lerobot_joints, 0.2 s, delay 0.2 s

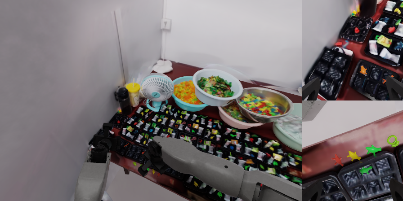R joints -38 -22 73 82 44 -12 78, 486 32 73, 0 2 -100, 70 72 1, 90. L joints -5 8 0 -97 0 39 0, 608 286 146, 80 7 -60, -1 -99 -14, 89. Torso joints -170. Base. Camera 157 58 873, 72 0 -70, 0 -100 1
{"right_j1.pos": -38.0, "right_j2.pos": -21.7, "right_j3.pos": 72.6, "right_j4.pos": 82.4, "right_j5.pos": 43.8, "right_j6.pos": -11.6, "right_j7.pos": 77.6, "right_grip.pos": 100, "left_j1.pos": -4.6, "left_j2.pos": 8.1, "left_j3.pos": 0.2, "left_j4.pos": -96.7, "left_j5.pos": -0.1, "left_j6.pos": 39.3, "left_j7.pos": 0.3, "left_grip.pos": 99, "t1.pos": -170.0, "forward.pos": 0.0, "left.pos": 0.0, "turn_left.pos": 0.0}

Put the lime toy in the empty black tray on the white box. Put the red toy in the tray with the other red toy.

{"right_j1.pos": -38.4, "right_j2.pos": -21.8, "right_j3.pos": 72.8, "right_j4.pos": 82.3, "right_j5.pos": 44.2, "right_j6.pos": -11.0, "right_j7.pos": 78.2, "right_grip.pos": 99, "left_j1.pos": -4.6, "left_j2.pos": 8.1, "left_j3.pos": 0.2, "left_j4.pos": -96.7, "left_j5.pos": -0.1, "left_j6.pos": 39.3, "left_j7.pos": 0.3, "left_grip.pos": 99, "t1.pos": -170.0, "forward.pos": -0.2, "left.pos": 0.0, "turn_left.pos": 0.0}
